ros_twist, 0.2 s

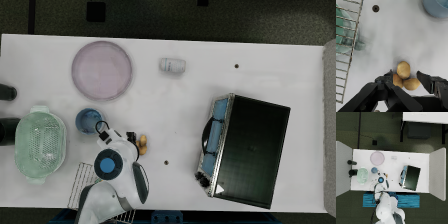R 391 146 52, 0 0 -100, 100 0 0, 53. Camera 504 28 935, 4 -2 -100, 2 -100 3

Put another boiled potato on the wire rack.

twist: {linear: {x: -0.003, y: 0.000, z: -0.046}, angular: {x: 0.00, y: 0.00, z: 0.00}}
gripper: {position: 0.054}
